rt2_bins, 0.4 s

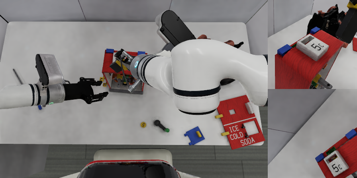R 360 13 350, 44 32 -84, -50 -69 -52, 38. L 315 102 232, 24 -72 -64, -86 -47 21, 42. Camera 147 -11 866, 25 0 -97, -1 -100 0

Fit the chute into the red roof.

0 146 134 132 81 118 159 255 128 128 128 128 128 128 73
